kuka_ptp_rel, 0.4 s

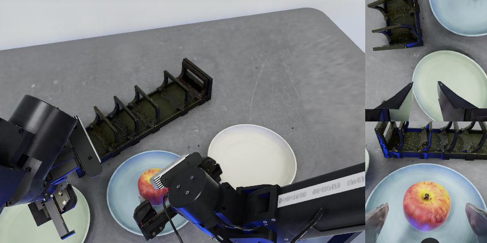R joints 60 86 34 13 27 20, 256 -14 84, 73 38 -57, 46 -89 -1, 90. L joints -41 73 64 -57 -21 37, 257 159 176, 50 1 -86, -83 -28 -49, 28. Camera -35 19 617, 63 -15 -76, -24 -97 0

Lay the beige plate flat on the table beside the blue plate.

R: PTP_REL {A1 2.01, A2 -5.20, A3 0.35, A4 -6.40, A5 1.57, A6 1.49}
R: GRIP(89.6)
L: GRIP(28.3)
